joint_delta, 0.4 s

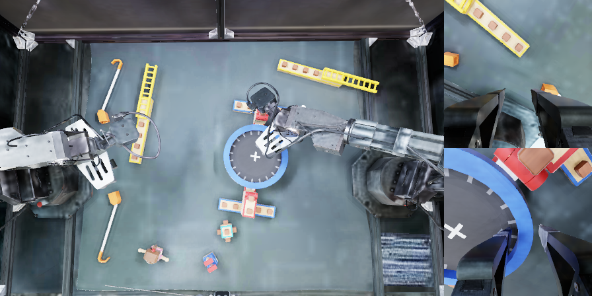R joints -21 3 27 0 59 33, 116 -153 68, 1 -1 -100, 60 -80 1, 28. L joints 16 -27 41 0 76 -15, 54 276 151, 1 0 -100, -87 -50 -1, 29. Camera 0 -7 853, 11 1 -99, 0 -100 -1

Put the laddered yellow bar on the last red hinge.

R484470446498586462501 L500500500500500500501
